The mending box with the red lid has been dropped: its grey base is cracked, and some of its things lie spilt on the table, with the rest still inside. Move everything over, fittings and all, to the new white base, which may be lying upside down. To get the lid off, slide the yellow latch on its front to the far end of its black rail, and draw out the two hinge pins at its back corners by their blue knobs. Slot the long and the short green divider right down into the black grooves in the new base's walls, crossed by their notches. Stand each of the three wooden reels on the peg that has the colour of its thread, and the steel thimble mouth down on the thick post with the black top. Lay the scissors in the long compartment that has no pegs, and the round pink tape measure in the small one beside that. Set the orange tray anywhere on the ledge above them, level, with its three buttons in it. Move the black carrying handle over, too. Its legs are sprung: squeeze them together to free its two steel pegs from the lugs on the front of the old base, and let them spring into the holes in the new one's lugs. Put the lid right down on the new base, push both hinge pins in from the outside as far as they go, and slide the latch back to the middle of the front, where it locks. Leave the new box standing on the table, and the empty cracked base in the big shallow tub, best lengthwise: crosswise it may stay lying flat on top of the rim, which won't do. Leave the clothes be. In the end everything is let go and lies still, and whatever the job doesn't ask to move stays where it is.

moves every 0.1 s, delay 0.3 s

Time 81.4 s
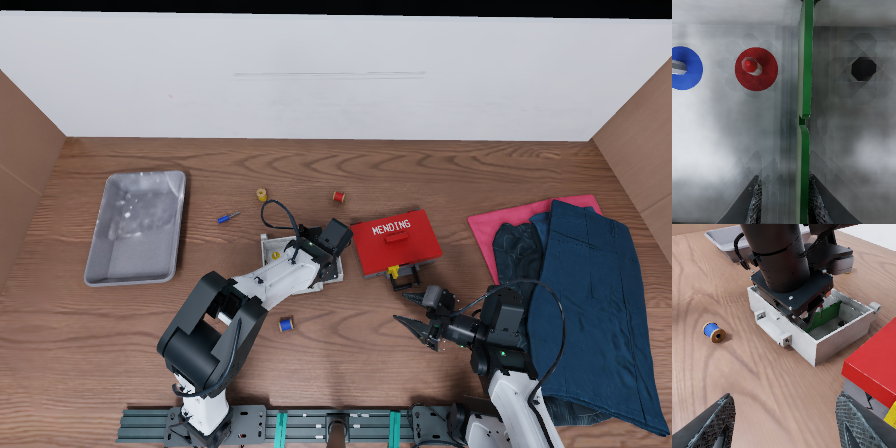C564 R535681293414526543546503589047 L491714321493595531599503513021

R503500520490508492537 L507475507506500496500
R505497531488511488517 L508467507507500495500
R505494537488513486500 L509459507509500494500
R506497538487515485500 L501455503507500495500
R507498538486516485500 L492456497504500498500
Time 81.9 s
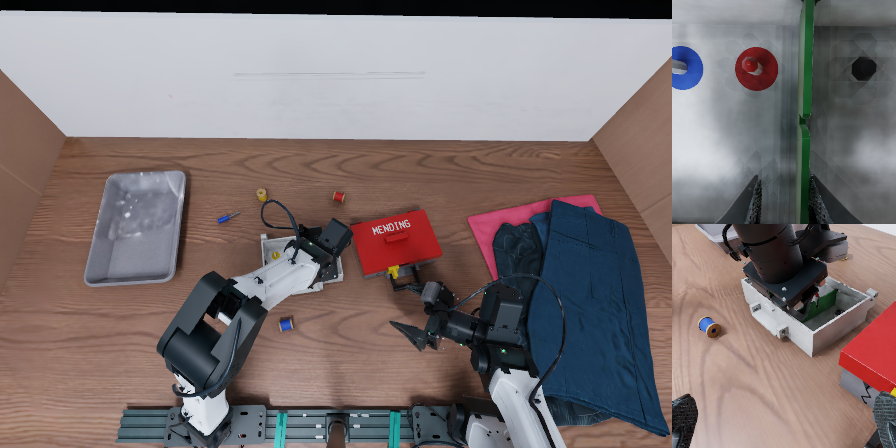C564 R536682295417532545549507587083 L491714321493595531599503513021

R508497536488515486500 L483459493503501500500
R507497533489514487500 L476461494503502501500
R506497528491512489500 L473466494503503501500
R505495527492512489500 L468473490502504502500
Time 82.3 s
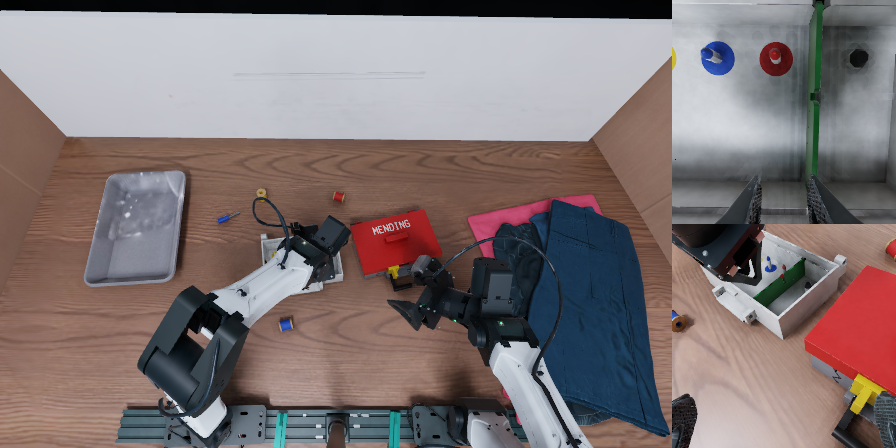C564 R537682305428552546560514579083 L489705318492595531599504513021

R505495527492511490500 L465477487501504503500
R504494528493511490500 L464478485501504504500
R504495528493511490500 L464478486501504503500
R503495527492511490500 L463478486501505503500
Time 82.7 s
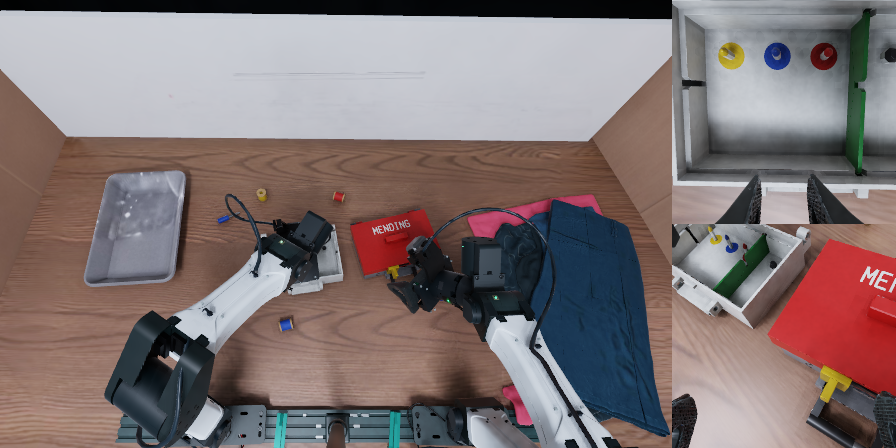C564 R538683312440566545570516570083 L479697314490595530599506513021

R503494527493511490500 L463479486501505504500
R503494528493511490500 L464480485501505504500
R503495527493510490500 L464481485501505504500
R503495527493510490500 L463481485501505504500
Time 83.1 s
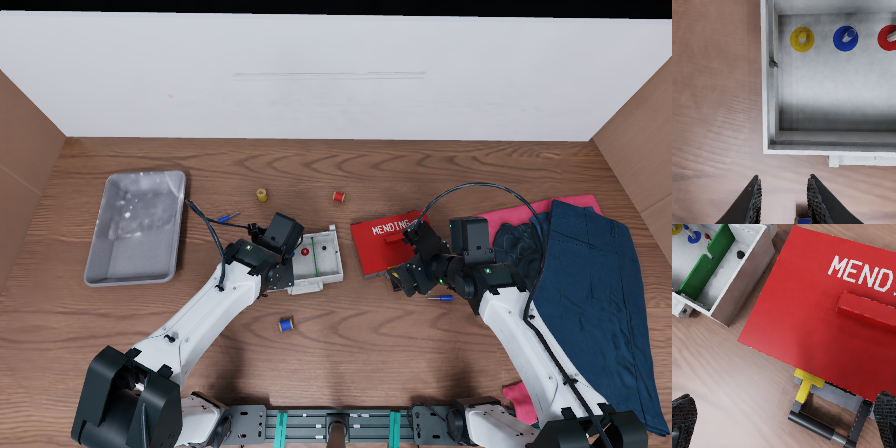C564 R540683319451576542578516561083 L466692309486595528599511511021

R503496525493510490500 L463481485501506504500
R502496525494511490500 L463482484500506504500
R502496524494510490500 L464483484500506504500
R501497523493510490500 L465483484500507504500
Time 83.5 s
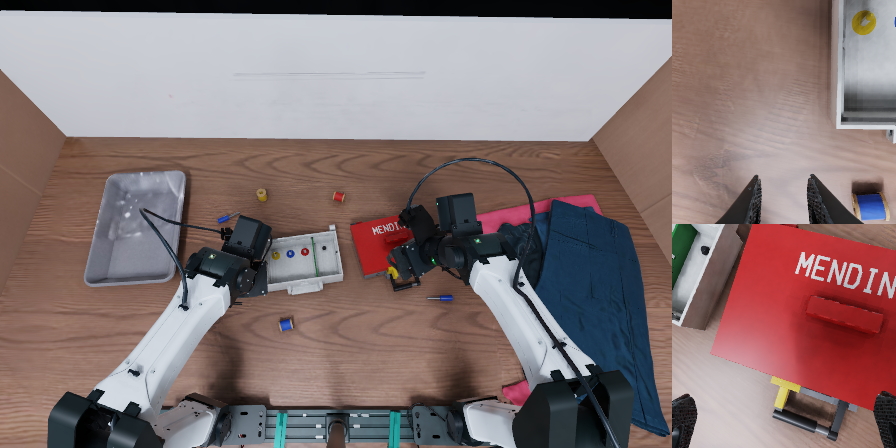C564 R541683325463586536584514552083 L453687304483595526598515510021

R501497522493510490500 L465483484500507504500
R501498521494510490500 L467484485500507504500
R500498517497508492500 L478488489500507503500
R501500522496509491500 L491492495501507502500
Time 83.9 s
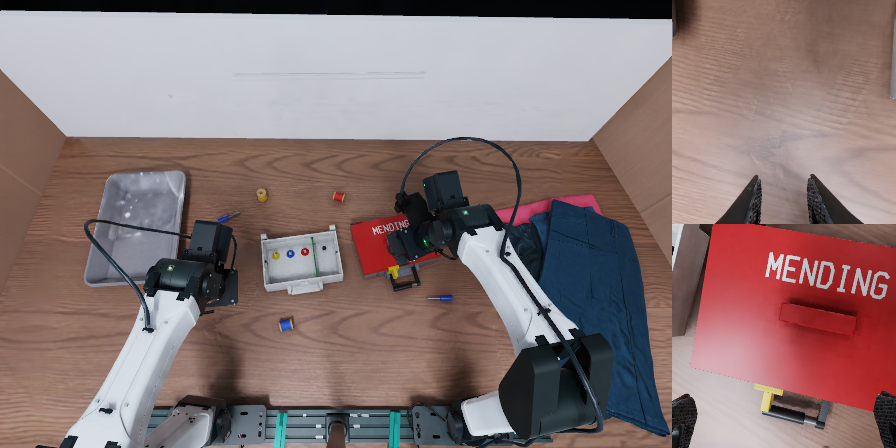C564 R542684330476593527590511542083 L438682297478595523598520508021

R501502524493510489500 L498495499501505501500
R500503524495509491500 L500495500502503500500
R500508518497507492500 L500495500
R500508512498505494500 L500495500
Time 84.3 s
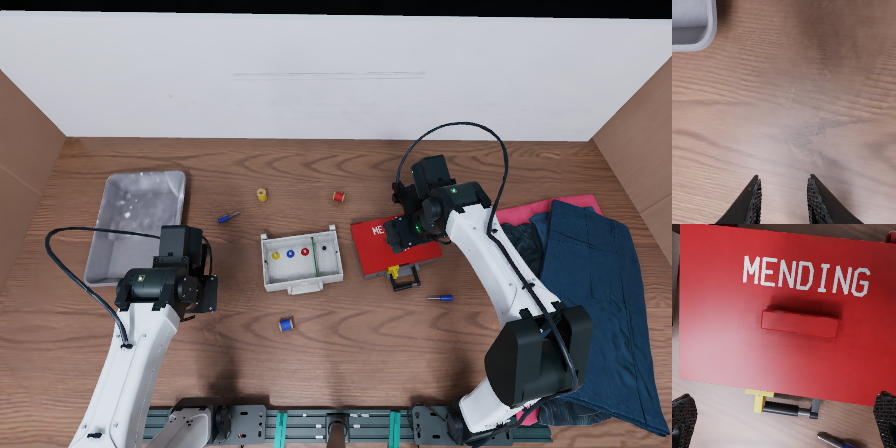C564 R543684334485597521593507535083 L432680295476595522597524503021

R498509510498504495500 L501495500
R497509510498503495500 L501496500
R497509509498503496500 L500497500
R497508509498502496500
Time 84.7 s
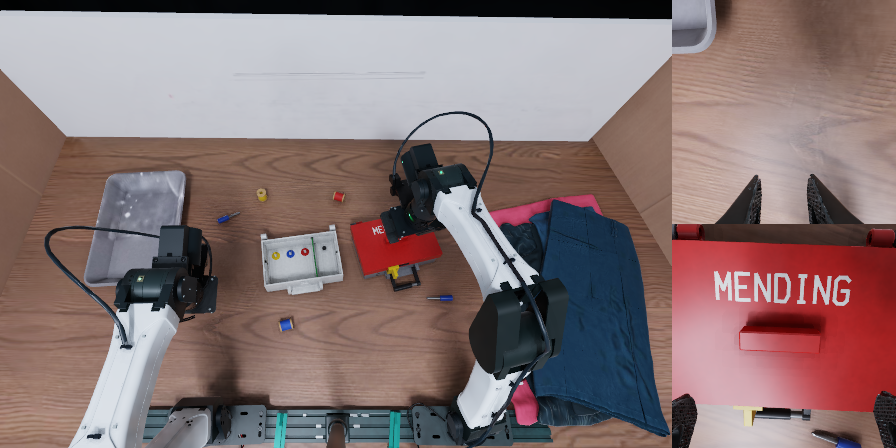C564 R544687338492599515596503528083 L432680295476594523597524502021

R497508508498502496500
R497507509499502496500
R497505507500501497500
R497502507
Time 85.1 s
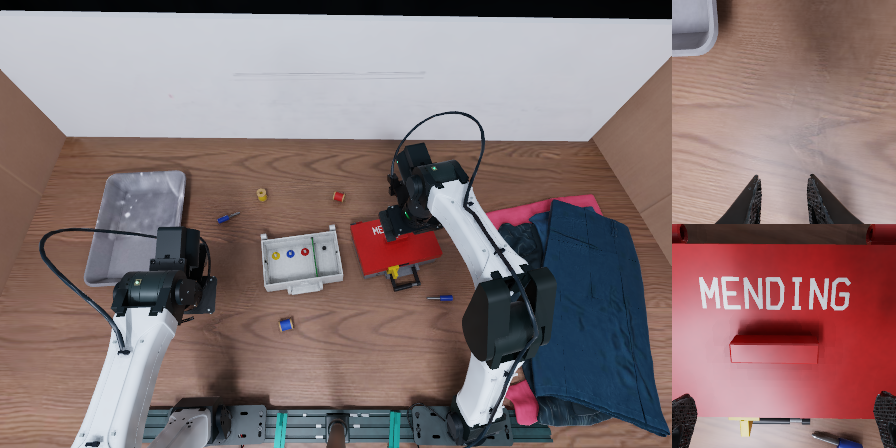C564 R544690339496599511597502526083 L432679295477594524597523502021

R496501506
R496501506
R496501506
R496501506
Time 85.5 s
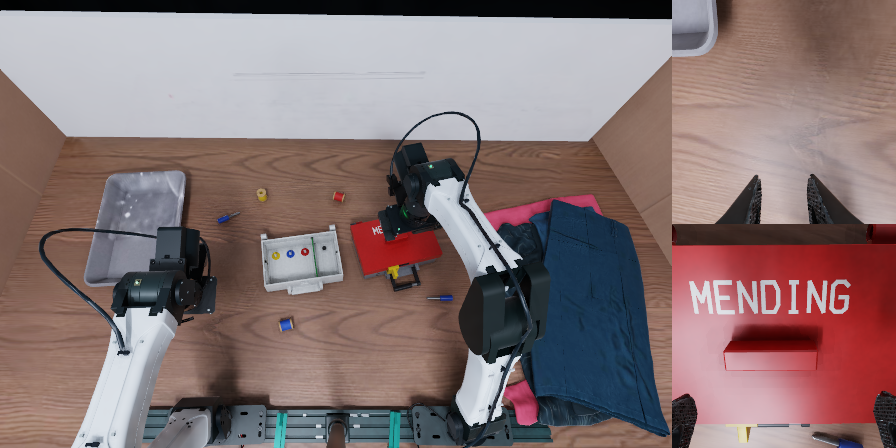C564 R544691339497600509597501525083 L432679295477594524597523502021

R497501504
R499501502
hold
hold
hold
